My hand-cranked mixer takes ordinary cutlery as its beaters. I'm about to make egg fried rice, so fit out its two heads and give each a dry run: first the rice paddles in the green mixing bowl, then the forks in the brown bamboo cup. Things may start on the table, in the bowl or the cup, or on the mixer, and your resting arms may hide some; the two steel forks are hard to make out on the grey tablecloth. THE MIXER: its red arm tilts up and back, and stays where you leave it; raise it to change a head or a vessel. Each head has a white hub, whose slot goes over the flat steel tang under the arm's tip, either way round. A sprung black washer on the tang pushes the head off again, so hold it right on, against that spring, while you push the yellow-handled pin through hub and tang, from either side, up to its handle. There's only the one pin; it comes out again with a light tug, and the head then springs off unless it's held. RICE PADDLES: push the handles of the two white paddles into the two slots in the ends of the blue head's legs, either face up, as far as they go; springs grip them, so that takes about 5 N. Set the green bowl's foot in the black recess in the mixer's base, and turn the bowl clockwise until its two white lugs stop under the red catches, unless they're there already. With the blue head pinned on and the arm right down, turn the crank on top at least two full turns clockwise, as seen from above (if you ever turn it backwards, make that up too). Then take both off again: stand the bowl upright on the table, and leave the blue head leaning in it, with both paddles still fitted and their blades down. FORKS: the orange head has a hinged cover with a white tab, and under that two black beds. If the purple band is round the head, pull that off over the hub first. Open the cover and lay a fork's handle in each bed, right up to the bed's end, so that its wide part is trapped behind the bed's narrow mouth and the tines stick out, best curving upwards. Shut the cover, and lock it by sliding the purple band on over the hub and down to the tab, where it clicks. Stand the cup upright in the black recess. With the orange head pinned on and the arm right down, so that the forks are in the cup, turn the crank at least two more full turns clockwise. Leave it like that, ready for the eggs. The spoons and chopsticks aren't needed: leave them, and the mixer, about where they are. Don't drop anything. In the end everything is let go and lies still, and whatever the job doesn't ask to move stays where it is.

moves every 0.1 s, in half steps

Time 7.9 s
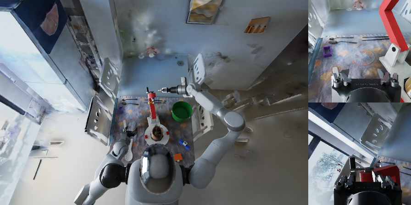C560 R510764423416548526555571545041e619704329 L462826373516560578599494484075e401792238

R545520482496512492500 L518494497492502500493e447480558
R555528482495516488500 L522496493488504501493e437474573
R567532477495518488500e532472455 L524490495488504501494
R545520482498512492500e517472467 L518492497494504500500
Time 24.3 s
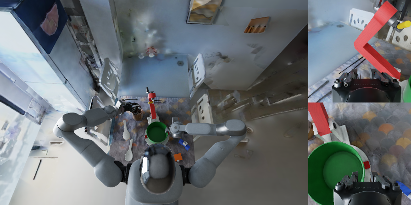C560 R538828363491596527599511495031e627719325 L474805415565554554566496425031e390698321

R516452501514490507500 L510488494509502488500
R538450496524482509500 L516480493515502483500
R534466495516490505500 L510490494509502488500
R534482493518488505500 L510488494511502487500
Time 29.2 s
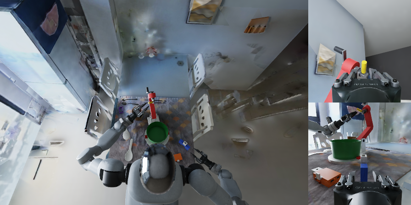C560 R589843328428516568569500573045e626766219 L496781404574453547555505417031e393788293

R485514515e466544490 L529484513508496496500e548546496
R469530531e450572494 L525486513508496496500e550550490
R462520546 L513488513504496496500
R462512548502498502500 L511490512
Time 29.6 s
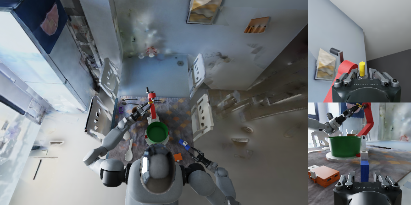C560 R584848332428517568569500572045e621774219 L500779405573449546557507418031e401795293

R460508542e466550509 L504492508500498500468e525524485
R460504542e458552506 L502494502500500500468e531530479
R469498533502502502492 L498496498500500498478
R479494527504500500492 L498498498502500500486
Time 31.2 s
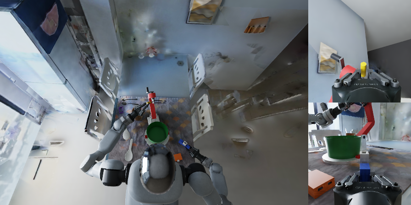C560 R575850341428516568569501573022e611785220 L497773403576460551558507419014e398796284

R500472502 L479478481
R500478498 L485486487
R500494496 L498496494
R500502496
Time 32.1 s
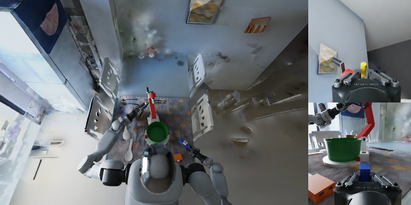C560 R575847341428516568569501573022e610785218 L495771401576460551558507419014e395794282

hold
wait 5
Re476518499
Re466526497
hold
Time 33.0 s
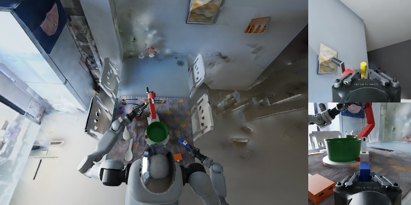C560 R575847341428516568569501573022e606787218 L495771401576460551558507419014e395794282

hold
hold
hold
hold
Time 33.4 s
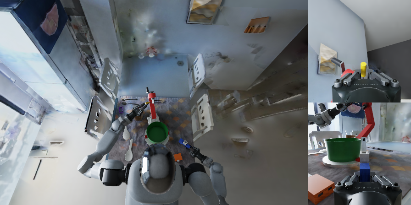C560 R575847341428516568569500573022e606787218 L495771401576460551558507419014e395794282

hold
hold
hold
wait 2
R494460498492498500490
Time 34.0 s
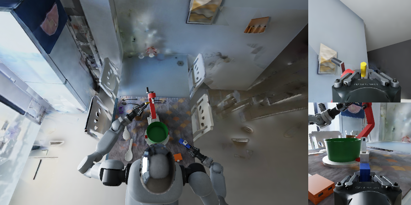C560 R575846341428517567569502573022e606786217 L495771401576460551558507419014e395794282

R490420496484496499490
R482404493476494495490
R472416489468492493490
R467422487466490493490
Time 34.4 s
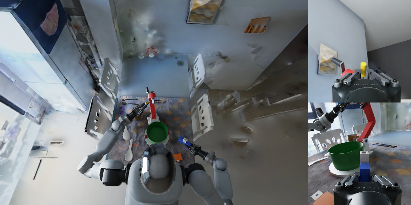C560 R572830340427532560567516573022e614775212 L495771401576460551558507419014e395794282

R468422491466490493490
R468424493466492493490
R466424495466492493490
R460426502466490495490
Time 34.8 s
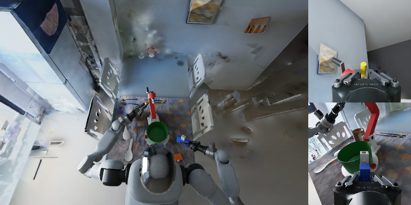C560 R567817339426547548565531570022e623766215 L495771401576460551558507419014e395794282

R454428510466490493490
R443434533470492493490e609408617
R430436547470492493490e631334666
R436474539474490491490
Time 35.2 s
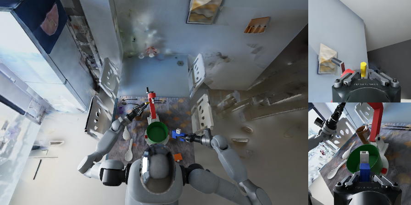C560 R556802345425557533563547562022e643749237 L495771401576460551558507419014e395794282

R442492537482490493490
R450494542486494495490e528408637
R473498531494496494490
R471504531494498496490
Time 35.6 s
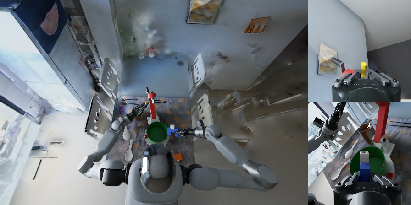C560 R546799353426563523561550561022e650731262 L495771401576460551558507419014e395794282

R462504544490500498490
R454502552492496496490
R473506533494498496490e484436585
R474504535494500496490e476434583
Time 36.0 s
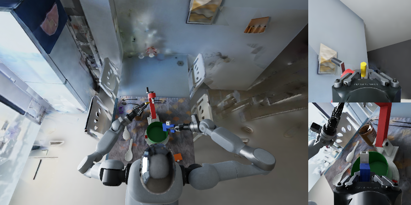C560 R537799360425564519561554559022e648719282 L495771401576460551558507419014e395794282

R464500546492500496490
R454498556494498496490
R474504537
R474504537496498496490e459456568
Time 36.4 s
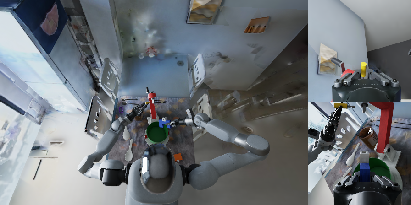C560 R529798369426565516561556556022e641708300 L495771401576460551558507419014e395794282

R462502548492500498490e444448583
R453498558492498496490
R474502539
R472502537496498498490
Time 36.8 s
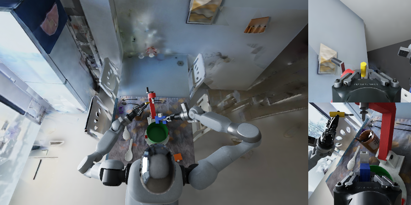C560 R522797377427567512561558554022e632701312 L495771401576460551558507419014e395794282

R460500546492500498490e439470563
R452496554494498498490e427464569
R472500539
R486498537498500498490
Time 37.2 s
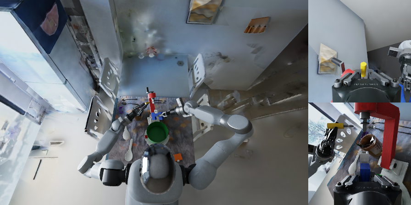C560 R514796385427568508561560552022e621696323 L495771401576460551558507419014e395794282

R487496533
R486490535e457474526
R489492528498502500490e457470522
R495496524
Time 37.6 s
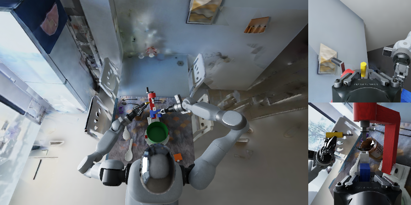C560 R511794390426567507561561551022e614693328 L495771401576460551558507419014e395794282

R497496522
R495496516
R493496516498500498490e467478513
R493496514e461474514
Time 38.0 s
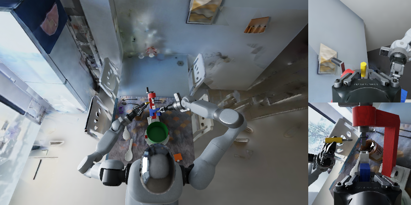C560 R510793392427568506561561550022e610691329 L495771401576460551558507419014e395794282

R497498518
R501498514
R500500508
hold
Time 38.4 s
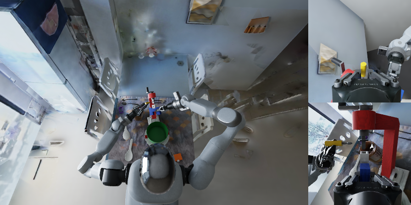C560 R509793394427568507562561550022e608689330 L495771401576460551558507419014e395794282

hold
hold
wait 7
R500498500502500500490 L500500502496500502490
R498496500504500498490 L502500504492500506490
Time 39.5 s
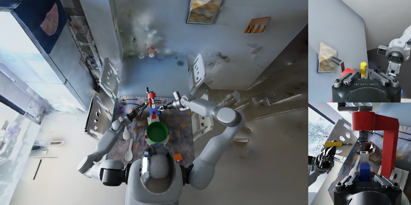C560 R509793395428569507562560550022e607689330 L495771402577462552558507419014e395794282

R498494502
R496490506e476478501
R496490508e470476503
R501492512
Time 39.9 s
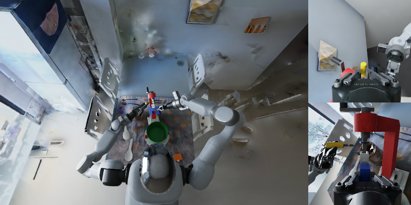C560 R509792395428569508562560551022e604686331 L495771402577463552558506419014e394793282

R503494512
R500492510
R498492510e474484503
R497490512e468480505
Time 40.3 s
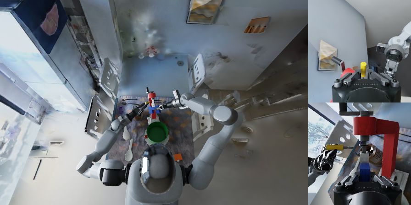C560 R508791397428569507562560551022e602685331 L495771402577464552558506419014e394792282

R501494512
R502496508
R500496504
R500496504
R502496504
R502496504
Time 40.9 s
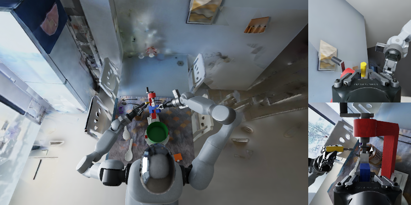C560 R508791398428569508562559551022e599683332 L495771402577464552558506419014e394792282

R500498504
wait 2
R498494510 L502502502
R499490516 L504504504
R497488518 L504506506
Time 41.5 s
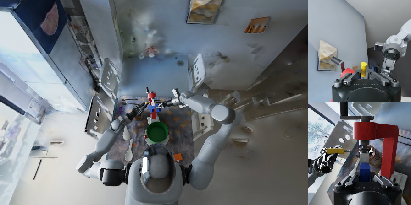C560 R508790399428569508563559551022e598683332 L496771402577464552558506419014e394793282

R499492512e478490505 L504506504
R499492512e476488505 L504506502
R498494510 L504506504
R499492514 L504506506
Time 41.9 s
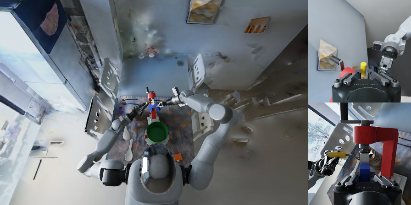C560 R508789401428569508563559551022e595682333 L496772403577464552558506419014e395793283

R497490516 L504506504
R499490514 L504506502
R498492510 L502504502
R498492508e492496500
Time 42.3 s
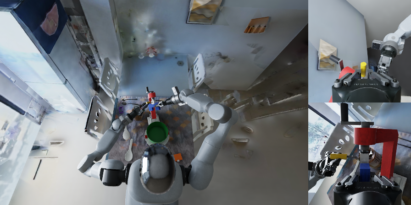C560 R508788402428569507563559551022e594682333 L497772403577464552558506419014e395793283

R498492508
R500494506
R500494506
R500494504
R500494504
R500494504
R500496504
R500496504
R500496504
R500496504
R500496504
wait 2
R498496506 L500502504500500498490
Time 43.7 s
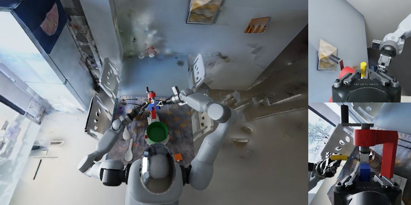C560 R507787403428569508562559551022e593681333 L497772403577464552558506419014e396794283

R498496510500504500490 L500504508500500496490
R498500506 L498504506
L498502504
R498504498
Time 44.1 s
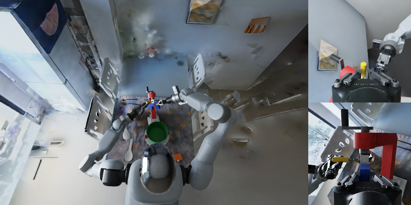C560 R507787404428569509563560550022e593681333 L497773404577463552558505419014e397795284

R498504498
R498504498
R498504498
R498504498
R498504498
R498504498
R498504498
R498504498
R498504498
R498504498
R498504498 L502502502498498500490
R498504498 L504506506496496498490
R498504498 L508506504
R498504498 L508506502
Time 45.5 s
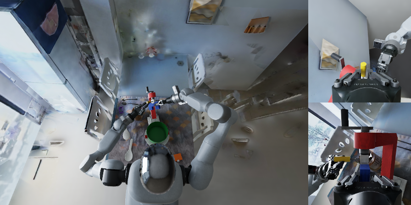C560 R507787404428569509563560550022e593681333 L498774405576463554559503419014e398795284

R498504498 L506506504
R498504498 L506508508
R498504498 L508512510
R498504498 L512514509
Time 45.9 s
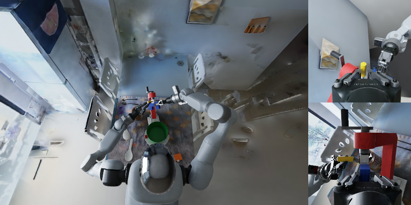C560 R507787404428569509563560550022e593681333 L499775406575463554559503420014e399796285

R498504498 L510512508
R498504498 L508510508
R498504498 L508510508
R498504498 L510510508
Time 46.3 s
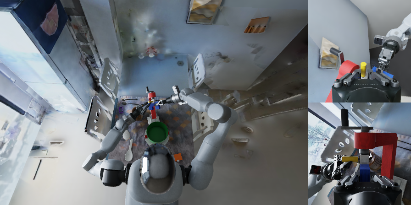C560 R507787404428569509563560550022e593681333 L501777408575463554559503420014e401798286

R498504498 L510510508
R498504498 L506508506
R498504498 L502504504
R498504496 L502504502
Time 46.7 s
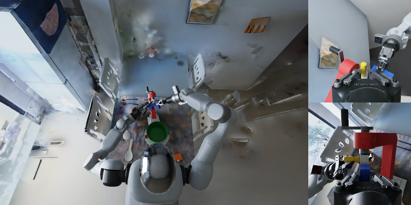C560 R507787404428569509563559550022e593681333 L502778409575462554559503419014e402798287

R498504496 L502504502
R498504496 L502504502
R498504496 L502504502
R498502496
R498502496
R498504496
R498502496
R498502496
R498502496
R498502496
R498502496
R498502498498498500517 L502504500498500500516
R498502498498498500517 L502504500498500500516
R498504498498500500515 L500502500500500500514
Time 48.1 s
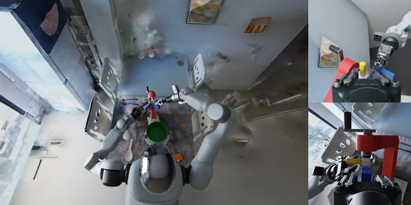C560 R506785405428568510563559551035e593681333 L502778409575463554559503419027e402798287

R506514492498500498505 L498498500500500500505
R506512492
R506508496
R504504498
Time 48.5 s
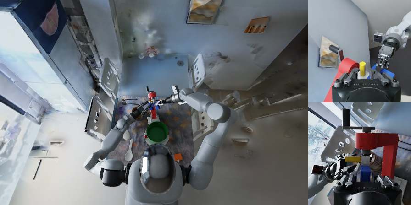C560 R507787404428569509563559550037e593681333 L502778409576463554559503419029e402798286

R516490497 L475500481500498502500
R528476497 L452502464498498502500
R534464499 L442502454
R520474499 L467498467498500500500
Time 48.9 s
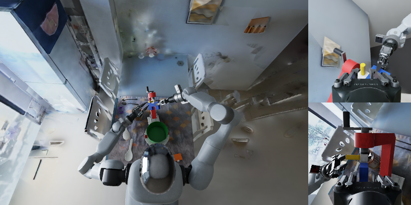C560 R511783404428569508563559550037e596679331 L495779403575464555560503420029e396795280

R524474497 L474516465488496507500
R534470493e499472476 L472532455479492513500
R532470499504500502500e493470478 L476530457480494511500
R534474495508498500500 L486528457478492511500e466460447
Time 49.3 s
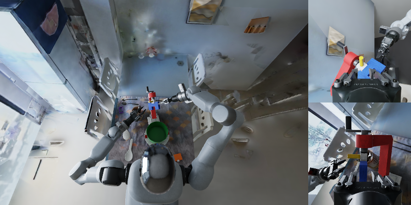C560 R517778403428568509562559551037e597675326 L488785396574478564565497424029e386785270

R539474486508496500500 L482542455473488515500e461448444
R537478484512496503500 L482546447471488517500
R529492483518494505500e523488471 L482544447469490515500
R513502483510496504500e505488486 L494524464482496509500
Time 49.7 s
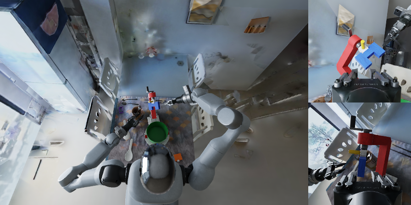C560 R524775400426566513559555559037e601673321 L483795387569500572572489431029e378773260

R515504483510496502500 L494524464482494511500
R517502481518492503500 L480542461473488515500
R515502483512494503500 L492526464482494509500
R513502483512496505500 L495522466482494509505
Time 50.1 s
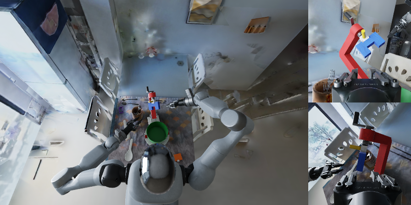C560 R527776397424563516556550566037e605673318 L480802381563516576577485438030e373763258

R517502481518492505500 L480542459475490515505
R525508475518492505500 L482546447471490517505
R523506475520492505500 L484548447469488515500e488456493
R513502483512496503500 L495526468480494509500e496482492
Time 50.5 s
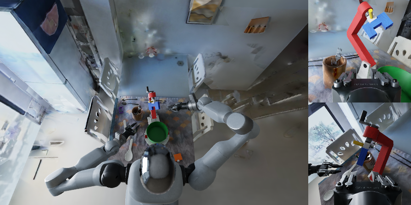C560 R531778393421558520550543575037e611675315 L475811373554538575584483448035e370754257

R513502485512496503500 L493524468482494509500
R517502483518492505500 L478542461475490515500
R517504487510496504500 L493528466482494509500
R515504485510496504500 L493524468482494509500
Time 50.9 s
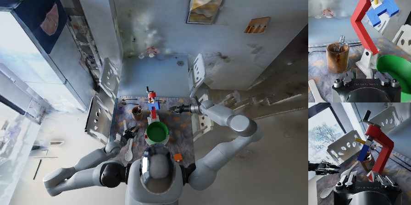C560 R534779391419555522547538580037e615676312 L473817367547550572587483455035e369751257

R517504481518492505500 L480544459473488513500
R515504485512496503500 L491526470482494509500
R513504485512496503500 L493524470482494509500
R517502481518492503500 L480542459473490515500
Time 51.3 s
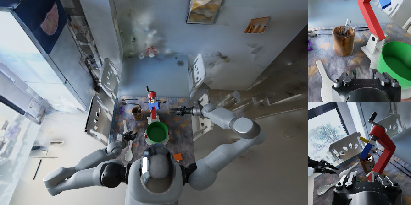C560 R537780387417550523541528587037e620679309 L468826359536568565592484465035e369752258

R525508477520494505500e541526474 L482546451469488515505
R523506479520494505500e541528474 L482544453471488515505
R513502487512496505500 L493524474484494509500e499506530
R513502487512496503500 L491526474484494509500e498506536
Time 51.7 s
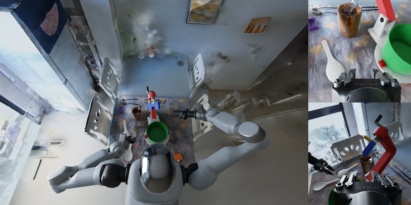C560 R541781384414545526537520591037e626683306 L465833352526580555596487474039e371758260

R519506481518492505500 L476542461475488515500
R515504487510496504500 L491530472482492509500
R514506489508498504500 L493524478484494507500e505516530
R514502489514494503500 L483532471480492511500e502510540
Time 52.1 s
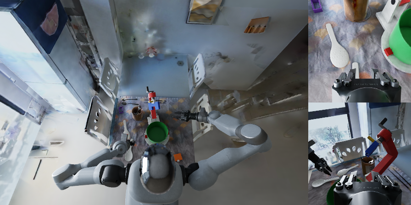C560 R544782380412540526532511594037e630686303 L461840344515590542598492483039e373764265

R515506487512496503500e535534474 L481532475482492511500
R510504494506498502500e531532475 L493520486488496507500
R508498498506500504500 L493516488490496504500e499500528
R506498496508498502500 L493516486490496504500e495490534
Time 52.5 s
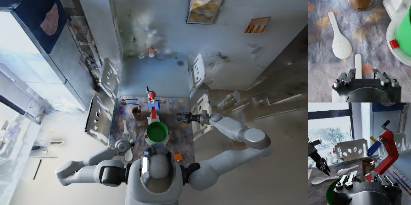C560 R546783378411537526530506595037e635692299 L459845341509594534599495487039e374766270

R508500496508498502500 L487518487490496506500
R506500498506498502500e521526481 L492514490492496504500
R506502498e523530479 L496512490494498504500e497492526
R506498500504500502500 L496512490494498504500e495486532
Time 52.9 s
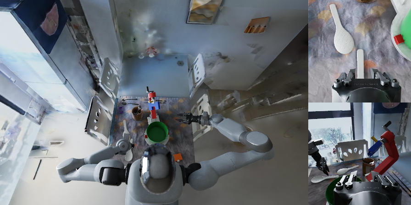C560 R547784377410536526529503596037e637695297 L458847339506595530599498489039e374766274

R506498498506498502500 L490512490494498504500
R506500498506498502500 L492512492494496504500
R504500500e515522485 L494508494494498502500
Re513518487 L502504498e497488518
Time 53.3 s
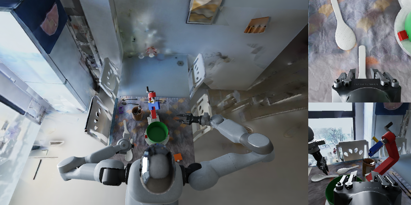C560 R548784376410535526528501596037e639698295 L457849337503597526600500491039e374766276

R500496504 Le495484516
L496502500
hold
hold
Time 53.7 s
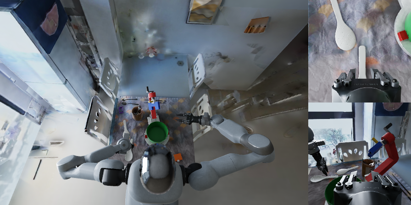C560 R548783377410534526528500596037e640699294 L457849337503597526600499490039e374765278

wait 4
L498522504502498502500
L498538506
L502542498
L500532500e501496514
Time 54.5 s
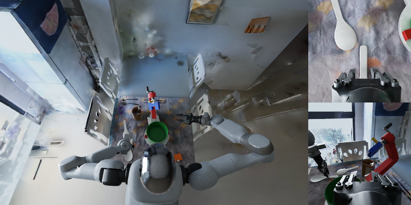C560 R548783377410534526528500596037e640699294 L457855338502596526600500491039e374767278

L500526498e499492516
L496518502
L498514500
L502508502
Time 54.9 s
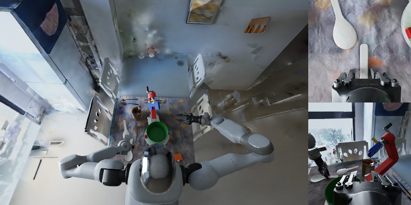C560 R548783377410534526528500596037e640699294 L456858338502596526600501491039e374766280

L502506500
L502504498498500500460e499492512
L502504496498500500460e499492512
L494504498500500502471
